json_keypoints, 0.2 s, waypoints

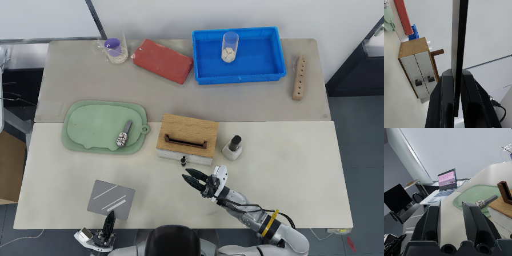R 241 -21 211, 48 87 10, 78 -38 -50, 20. L 133 220 113, 93 -25 27, -30 -10 95, 5. Camera 56 -44 1085, 35 1 -94, 1 -100 -1
{"right": {"points": [182.8, -125.2, 199.7, 225.0, -13.2, 221.4, 256.5, -28.4, 201.1]}, "left": {"points": [21.0, 250.2, 81.1, 129.0, 218.6, 124.7, 136.4, 221.0, 101.1]}}

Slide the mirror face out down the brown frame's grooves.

{"right": {"points": [186.5, -122.9, 206.3, 222.9, -10.8, 237.0, 255.6, -22.9, 214.5]}, "left": {"points": [46.1, 236.6, 92.1, 148.3, 198.4, 143.2, 156.2, 200.2, 124.9]}}
